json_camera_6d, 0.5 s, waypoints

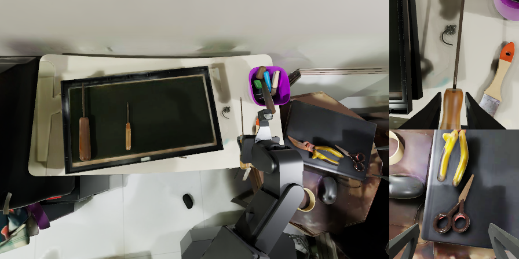R 613 108 680, -56 -1 83, 17 -98 10, 86. L 147 30 601, -26 -25 93, 97 -4 25, 29. Camera 768, 10 -19 -98
{"right": {"position": [0.613, 0.108, 0.680], "rotation": [-0.813, -0.199, -0.547, 0.170, -0.980, 0.103], "gripper": 0.086}, "left": {"position": [0.147, 0.030, 0.601], "rotation": [0.022, -0.967, -0.253, 0.966, -0.044, 0.254], "gripper": 0.029}}

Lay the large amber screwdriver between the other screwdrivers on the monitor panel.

{"right": {"position": [0.613, 0.108, 0.680], "rotation": [-0.814, -0.199, -0.546, 0.170, -0.980, 0.103], "gripper": 0.086}, "left": {"position": [0.081, 0.014, 0.542], "rotation": [0.025, -0.956, -0.291, 0.958, -0.060, 0.282], "gripper": 0.018}}
